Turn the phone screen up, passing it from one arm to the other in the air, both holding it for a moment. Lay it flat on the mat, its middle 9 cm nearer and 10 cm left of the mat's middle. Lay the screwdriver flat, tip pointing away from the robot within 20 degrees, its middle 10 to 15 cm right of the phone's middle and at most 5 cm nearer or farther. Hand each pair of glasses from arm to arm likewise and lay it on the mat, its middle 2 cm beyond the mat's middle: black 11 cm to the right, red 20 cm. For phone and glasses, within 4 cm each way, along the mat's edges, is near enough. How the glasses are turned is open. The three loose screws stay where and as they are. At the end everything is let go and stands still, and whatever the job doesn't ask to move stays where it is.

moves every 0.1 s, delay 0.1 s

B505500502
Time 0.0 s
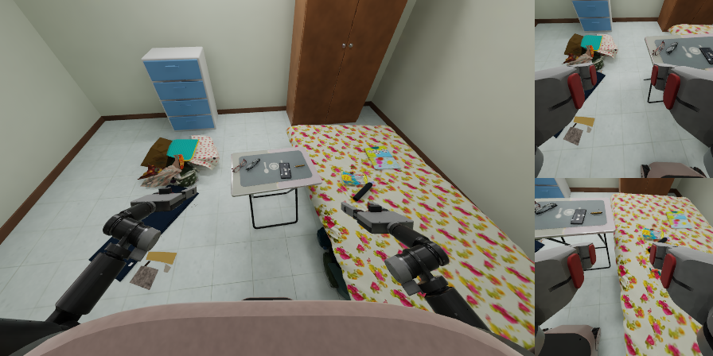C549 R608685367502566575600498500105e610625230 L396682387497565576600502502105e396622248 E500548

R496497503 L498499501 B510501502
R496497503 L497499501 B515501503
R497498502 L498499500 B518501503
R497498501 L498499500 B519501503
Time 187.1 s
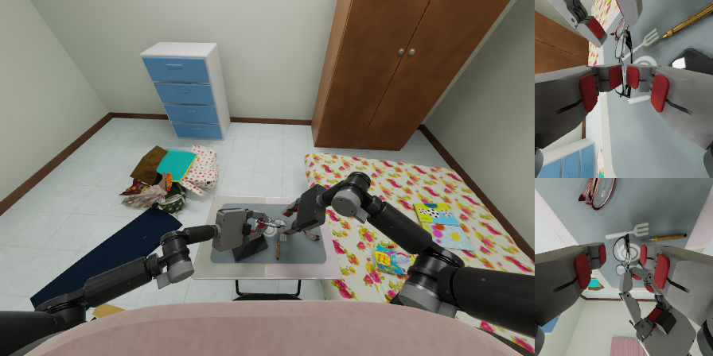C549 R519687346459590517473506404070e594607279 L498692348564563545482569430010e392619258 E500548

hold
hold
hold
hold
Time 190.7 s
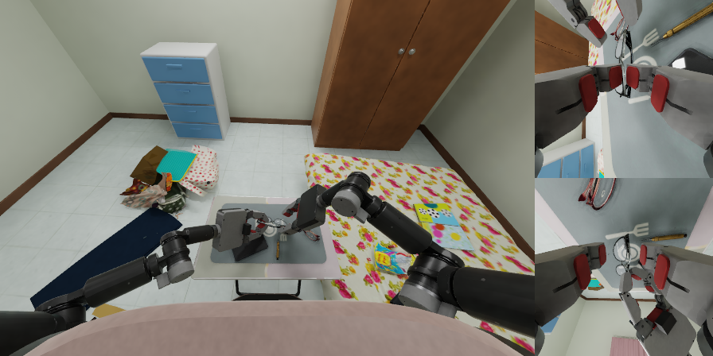C549 R519687346459590517473506404071e594607279 L498692348564563545482569430010e392619258 E500548

hold
hold
hold
hold
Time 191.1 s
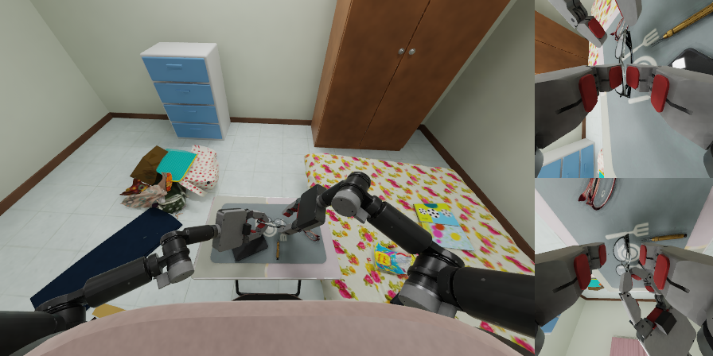C549 R519687346459590517473506404071e594607279 L498692348564563545482569430010e392619258 E500548

hold
hold
hold
hold
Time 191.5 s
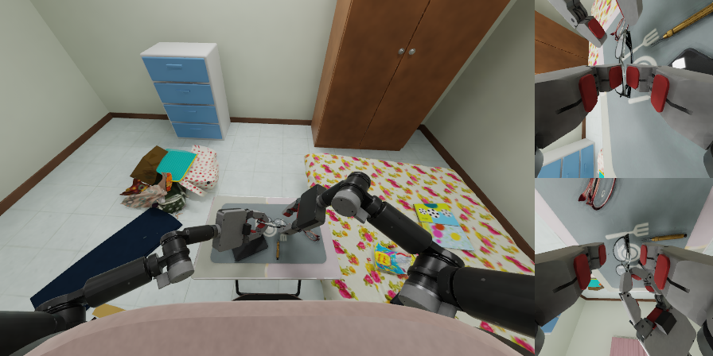C549 R519687346459590517473506404069e594607279 L498692348564563545482569430010e392619258 E500548

hold
hold
hold
hold
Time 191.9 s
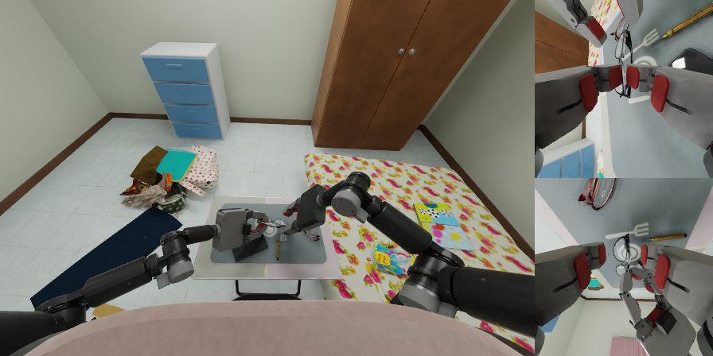C549 R519687346459590517473506404070e594607279 L498692348564563545482569430010e392619258 E500548

hold
hold
hold
hold
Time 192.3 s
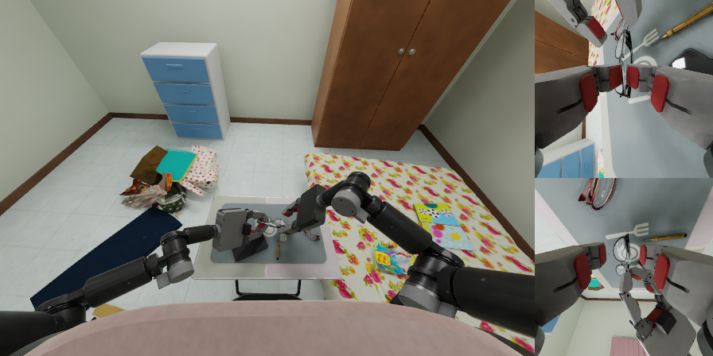C549 R519687346459590517473506404071e594607279 L498692348564563545482569430010e392619258 E500548

hold
hold
hold
hold
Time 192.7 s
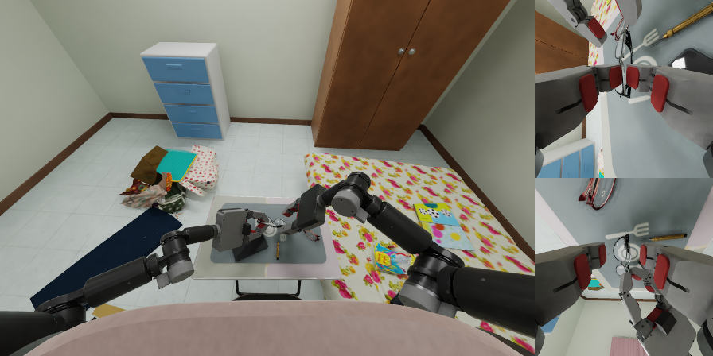C549 R519687346459590517473506404071e594607279 L498692348564563545482569430010e392619258 E500548

hold
hold
hold
hold
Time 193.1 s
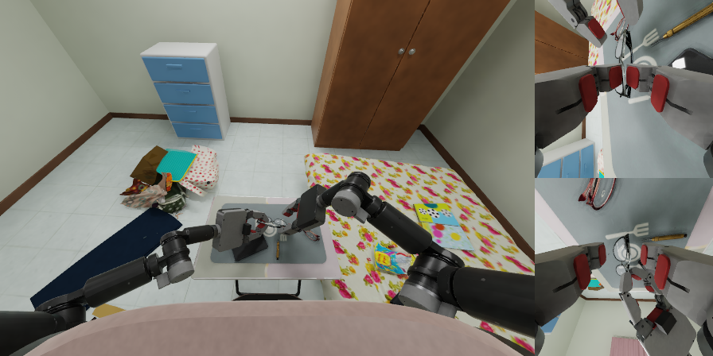C549 R519687346459590517473506404070e594607279 L498692348564563545482569430010e392619258 E500548

hold
hold
hold
hold
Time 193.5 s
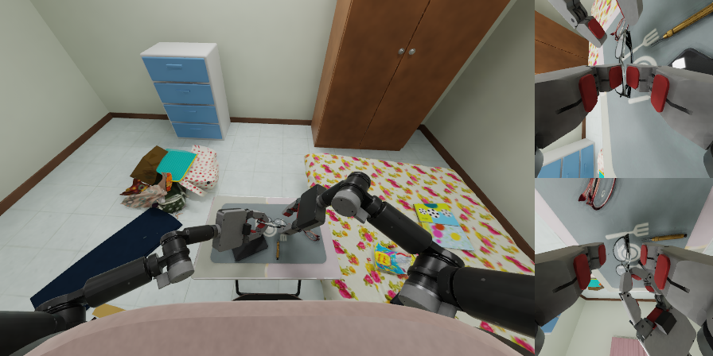C549 R519687346459590517473506404071e594607279 L498692348564563545482569430010e392619258 E500548

hold
hold
hold
hold
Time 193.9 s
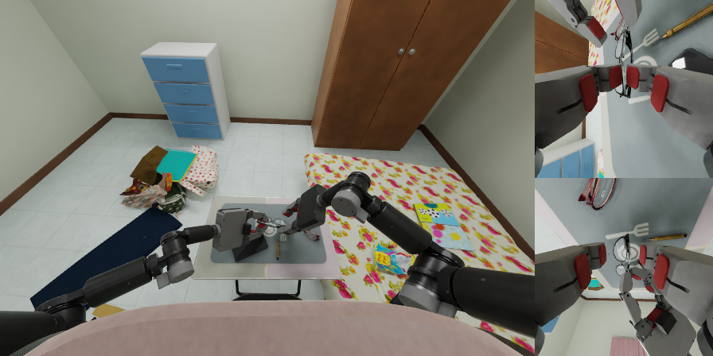C549 R519687346459590517473506404071e594607279 L498692348564563545482569430010e392619258 E500548

hold
hold
hold
hold
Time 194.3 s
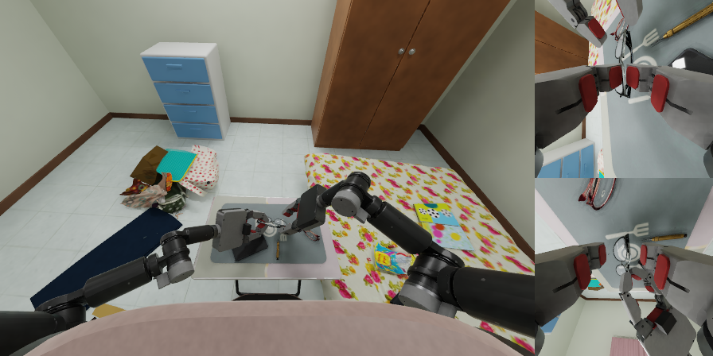C549 R519687346459590517473506404069e594607279 L498692348564563545482569430010e392619258 E500548

hold
hold
hold
hold
